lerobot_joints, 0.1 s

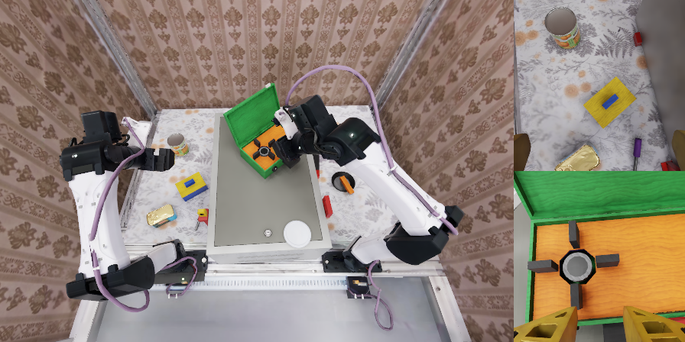R joints 42 85 103 -65 3 4, 279 -56 327, 52 42 -74, 62 -79 -1, 29. L joints 11 67 89 -78 13 17, 258 330 304, 57 -8 -82, -13 -99 1, 92. Camera -108 3 845, 50 3 -87, 0 -100 -3
{"right_j1.pos": 42.0, "right_j2.pos": 85.1, "right_j3.pos": 102.6, "right_j4.pos": -65.5, "right_j5.pos": 3.4, "right_j6.pos": 4.2, "right_grip.pos": 31, "left_j1.pos": 10.6, "left_j2.pos": 67.3, "left_j3.pos": 89.3, "left_j4.pos": -78.2, "left_j5.pos": 12.8, "left_j6.pos": 17.2, "left_grip.pos": 99}

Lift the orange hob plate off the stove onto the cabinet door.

{"right_j1.pos": 43.8, "right_j2.pos": 82.9, "right_j3.pos": 100.3, "right_j4.pos": -66.9, "right_j5.pos": 3.3, "right_j6.pos": 4.0, "right_grip.pos": 28, "left_j1.pos": 10.6, "left_j2.pos": 67.3, "left_j3.pos": 89.3, "left_j4.pos": -78.2, "left_j5.pos": 12.8, "left_j6.pos": 17.2, "left_grip.pos": 100}
